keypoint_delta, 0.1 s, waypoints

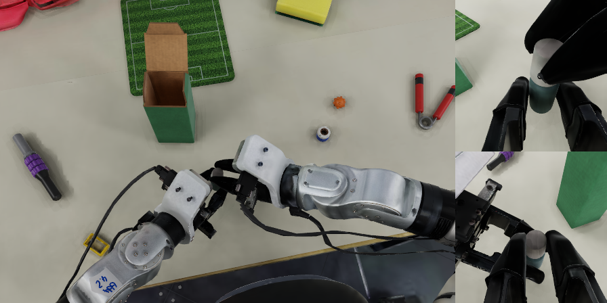R -12 569 178, -85 45 28, 33 3 94, 18. L -15 605 180, 57 39 72, 78 1 -62, 20. Camera 672, 0 94 35, 100 0 0

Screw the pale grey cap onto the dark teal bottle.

R499503491512503534503501498 L508504494472500523501500496
